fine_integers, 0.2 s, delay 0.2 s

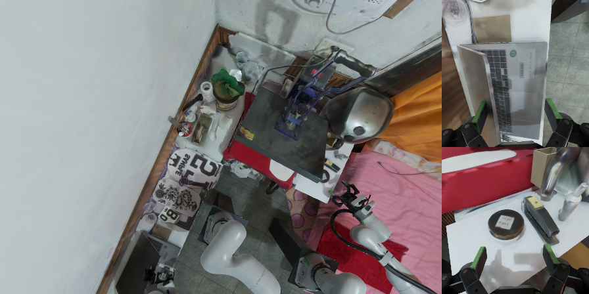R 492 -203 45, 44 78 -45, 87 -49 0, 91. L -319 533 151, 0 21 -98, -2 -98 -21, 91. Camera 377 489 1319, 3 2 -100, 41 -91 0
49219,-20253,4451,-19872,-11594,-12245,9080,-31891,53252,15127,-29343,263,-11,9080

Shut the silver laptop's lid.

47728,-25591,8585,-19920,-11704,-11966,9080,-31118,48815,9062,-30472,403,-50,9075
